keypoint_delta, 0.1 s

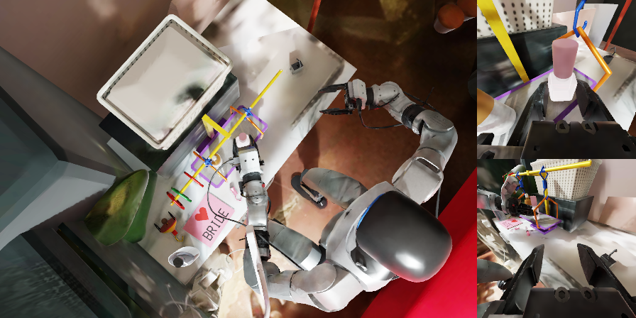R 234 1043 303, -98 18 -6, -6 2 100, 50. L 15 1064 197, -20 30 93, 98 0 21, 36. Camera 1170, 0 99 14, 100 0 0

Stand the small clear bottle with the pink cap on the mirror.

R500500500500500495499500504 L500497501465498494535498509
